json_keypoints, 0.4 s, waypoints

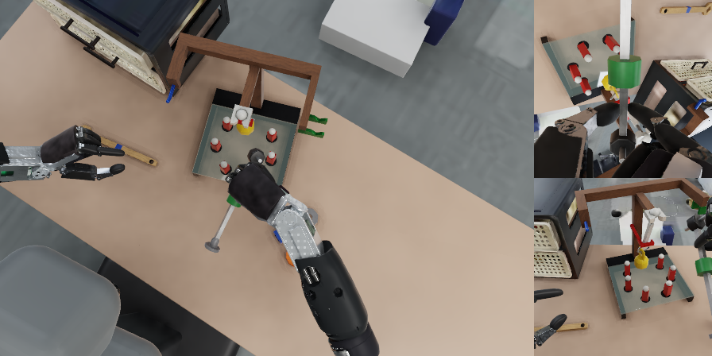R 395 -130 239, 42 46 -78, -13 88 45, 8, tips 23 34 156, 9 51 147, -2 34 79, -16 33 80, -26 24 71. L 345 114 178, 39 -90 -21, 42 -2 91, 41, tips -23 15 163, -11 66 149, 2 34 81, 17 32 80, 27 23 72. Camera 226 -231 1097, 21 8 -97, 39 -92 1
{"right": {"points": [344.8, -184.8, 332.5, 397.2, -142.0, 232.4, 393.7, -117.4, 245.0], "thumb": [23.3, 34.4, 156.4], "index": [8.9, 50.6, 147.1], "middle": [-1.9, 33.9, 79.3], "ring": [-16.1, 33.2, 79.7], "little": [-25.7, 24.4, 71.3]}, "left": {"points": [298.3, 221.9, 202.2, 358.1, 113.6, 205.1, 332.6, 115.1, 150.0], "thumb": [-23.0, 15.4, 162.7], "index": [-10.5, 65.8, 149.0], "middle": [1.5, 33.8, 80.7], "ring": [17.0, 32.3, 80.3], "little": [26.5, 23.4, 71.8]}}

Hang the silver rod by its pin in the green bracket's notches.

{"right": {"points": [346.7, -234.0, 312.2, 437.0, -199.8, 240.2, 432.5, -181.2, 246.2], "index": [8.9, 51.0, 147.3]}, "left": {"points": [273.6, 299.7, 154.9, 361.9, 213.8, 173.5, 324.3, 190.3, 123.2], "thumb": [-23.0, 15.8, 162.6]}}
